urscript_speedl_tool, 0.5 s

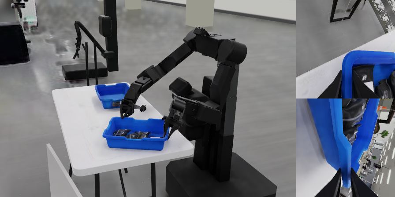R -139 714 1647, -29 50 -82, -7 -86 -50, 15. L 89 722 1427, -37 73 -58, -92 -37 13, 17. Camera 791, 0 34 94, 100 0 0

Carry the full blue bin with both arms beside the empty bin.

speedl(in_tool([-0.004, 0.093, -0.061, 0.00, 0.00, 0.01]), a=5) # right
rq_move(255) # right
speedl(in_tool([0.064, 0.042, -0.086, 0.01, -0.02, 0.02]), a=5) # left
rq_move(255) # left
